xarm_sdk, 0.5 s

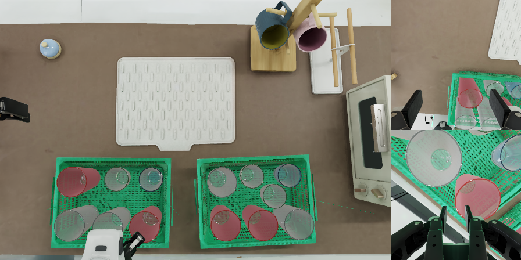R 229 141 177, 3 -6 -100, 71 -70 6, 31. L 536 388 310, -9 -3 -100, 9 -100 2, 88. Camera 453 -16 879, 11 -2 -99, -1 -100 2
right.set_servo_cartesian([229.0, 141.1, 177.5, 176.5, 1.3, 45.0])
right.set_gripper_position(302)
left.set_servo_cartesian([536.5, 388.0, 309.6, 178.8, 5.1, 5.3])
left.set_gripper_position(850)

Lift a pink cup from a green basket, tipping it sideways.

right.set_servo_cartesian([233.1, 144.1, 167.1, 175.7, 0.0, 44.5])
right.set_gripper_position(304)
